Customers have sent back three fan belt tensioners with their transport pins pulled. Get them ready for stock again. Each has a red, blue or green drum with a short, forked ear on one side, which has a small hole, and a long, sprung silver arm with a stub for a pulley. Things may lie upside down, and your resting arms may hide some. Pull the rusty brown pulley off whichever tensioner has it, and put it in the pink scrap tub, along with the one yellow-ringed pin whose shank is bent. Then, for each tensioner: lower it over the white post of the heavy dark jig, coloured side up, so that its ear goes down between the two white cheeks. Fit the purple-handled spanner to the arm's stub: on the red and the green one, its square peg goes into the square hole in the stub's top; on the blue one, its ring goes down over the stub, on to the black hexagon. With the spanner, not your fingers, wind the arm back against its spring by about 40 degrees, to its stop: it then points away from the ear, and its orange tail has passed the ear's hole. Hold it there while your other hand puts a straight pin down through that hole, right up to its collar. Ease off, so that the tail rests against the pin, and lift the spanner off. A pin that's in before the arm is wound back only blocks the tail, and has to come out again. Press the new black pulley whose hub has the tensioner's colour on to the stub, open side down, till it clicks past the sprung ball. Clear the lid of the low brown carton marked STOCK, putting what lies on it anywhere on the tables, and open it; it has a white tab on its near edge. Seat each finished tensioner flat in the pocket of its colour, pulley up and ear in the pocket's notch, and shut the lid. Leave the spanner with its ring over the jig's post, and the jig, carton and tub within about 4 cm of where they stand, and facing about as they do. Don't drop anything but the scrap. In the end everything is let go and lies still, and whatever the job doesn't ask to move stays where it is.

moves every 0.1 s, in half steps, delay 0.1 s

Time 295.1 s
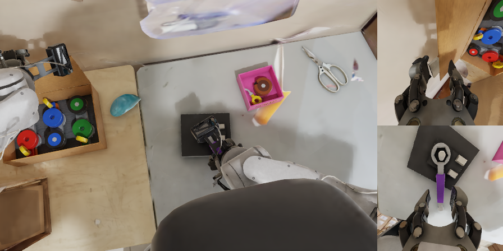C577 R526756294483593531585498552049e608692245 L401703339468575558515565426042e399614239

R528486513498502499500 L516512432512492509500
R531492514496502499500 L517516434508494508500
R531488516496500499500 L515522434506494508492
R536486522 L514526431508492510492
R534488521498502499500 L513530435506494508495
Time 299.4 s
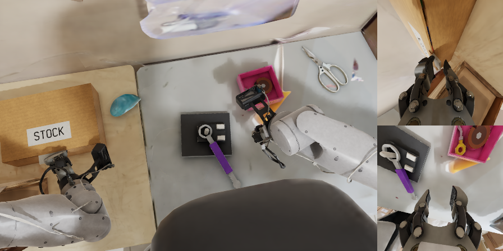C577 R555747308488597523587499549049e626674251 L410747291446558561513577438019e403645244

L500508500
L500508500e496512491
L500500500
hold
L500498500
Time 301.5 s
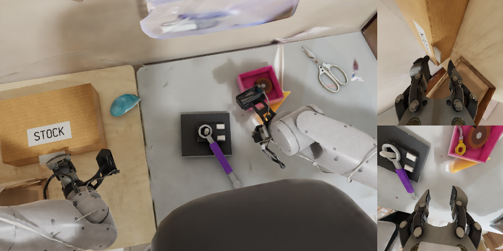C577 R555747308488597523587500549049e626674251 L415742286445558560513577438039e404643245

L541450500501500498540e580424597
L545440516501504502527e599412602
L542436519501506504508
L524462510
L509486506
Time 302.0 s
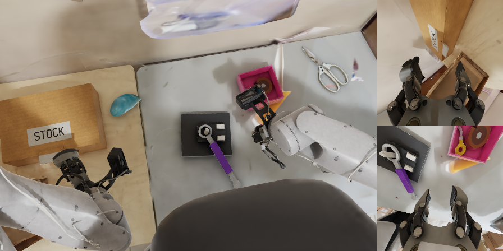C577 R555747308488597523587500549049e626674251 L425730285445558560514577438079e418629260

hold
hold
hold
hold
hold
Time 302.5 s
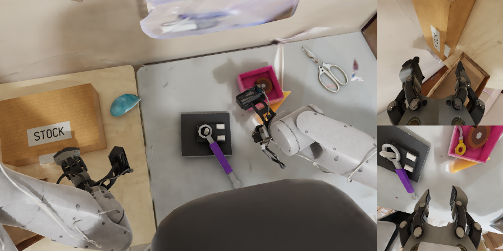C577 R555747308488597523587500549049e626674251 L425729285445558560514577438079e419628261

hold
hold
hold
hold
hold
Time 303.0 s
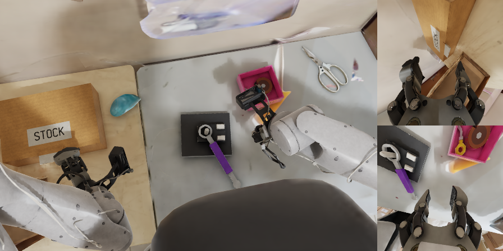C577 R555747308488597523587500549049e626674251 L425729285445558560514577438079e419628261

hold
hold
hold
hold
hold
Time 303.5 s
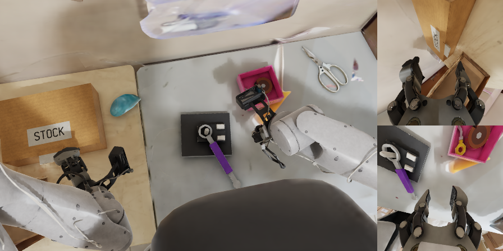C577 R555747308488597523587500549049e626674251 L425729285445558560514577438079e419628261

done
